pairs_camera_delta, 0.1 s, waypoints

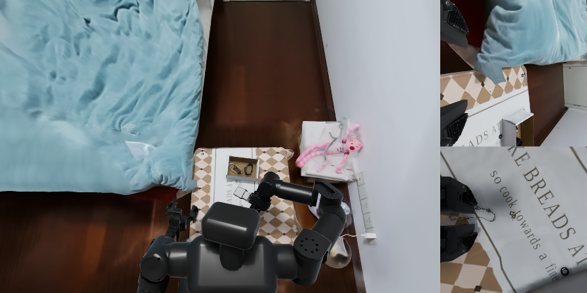R 187 350 1371, 1 41 91, 52 -78 34, 17. L -178 292 1294, 14 -49 86, 98 16 -8, 82. Camera 1445, -1 -41 -91

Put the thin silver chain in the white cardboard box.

R: position x=+2 y=+8 z=+0 rotation rx=+0.0 ry=-0.4 rz=-0.8 grip=+1 | L: grip=+1
